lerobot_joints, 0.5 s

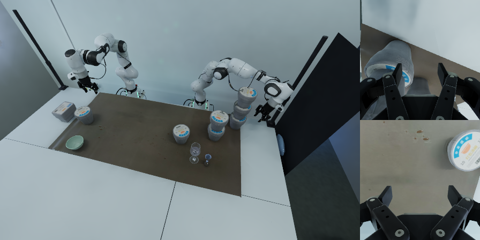R joints -3 -2 0 -91 -1 87 -2, 534 -424 357, -5 -1 -100, 3 -100 1, 88. L joints 44 25 20 -81 -22 88 -46, 324 932 182, 11 -35 -93, 90 43 -6, 64. Camera 1379 522 1171, -66 -16 -74, -24 97 0
{"right_j1.pos": -2.8, "right_j2.pos": -1.9, "right_j3.pos": 0.3, "right_j4.pos": -91.4, "right_j5.pos": -1.2, "right_j6.pos": 87.4, "right_j7.pos": -2.3, "right_grip.pos": 100, "left_j1.pos": 43.8, "left_j2.pos": 25.1, "left_j3.pos": 19.8, "left_j4.pos": -81.4, "left_j5.pos": -22.2, "left_j6.pos": 88.0, "left_j7.pos": -46.2, "left_grip.pos": 74}

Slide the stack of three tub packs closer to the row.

{"right_j1.pos": -2.8, "right_j2.pos": -1.9, "right_j3.pos": 0.3, "right_j4.pos": -91.4, "right_j5.pos": -1.2, "right_j6.pos": 87.4, "right_j7.pos": -2.3, "right_grip.pos": 100, "left_j1.pos": 47.6, "left_j2.pos": 15.8, "left_j3.pos": 23.1, "left_j4.pos": -101.1, "left_j5.pos": -26.8, "left_j6.pos": 94.1, "left_j7.pos": -40.3, "left_grip.pos": 73}
